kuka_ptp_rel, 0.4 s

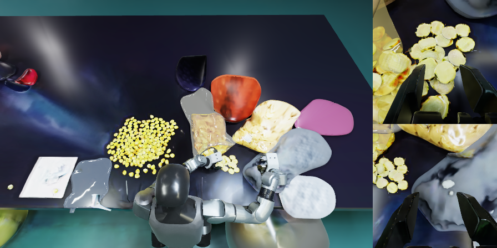R joints -9 -71 -38 8 13 68 67, 238 -417 154, 58 3 -81, 3 -100 -1, 49. L joints -72 -16 -41 57 -11 29 -28, 291 -211 35, 17 -77 -62, -98 -21 0, 45. Camera -124 -47 1127, 53 3 -85, 5 -100 -1

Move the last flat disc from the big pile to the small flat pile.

R: GRIP(49.9)
L: PTP_REL {A1 2.76, A2 5.88, A3 0.09, A4 -18.57, A5 -0.88, A6 12.87, A7 -0.39}
L: GRIP(46.7)
